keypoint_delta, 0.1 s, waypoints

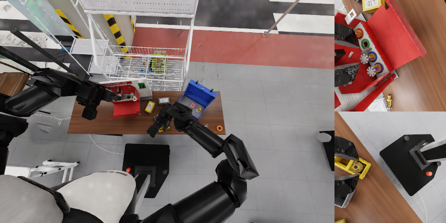R -43 748 81, -16 97 -20, -79 0 61, 30. L -318 617 265, -1 94 33, -91 -15 39, 32. Camera 854, 0 97 26, 100 0 0

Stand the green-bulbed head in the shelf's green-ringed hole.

R500500501476501517524501481 L500500499505499500496498503
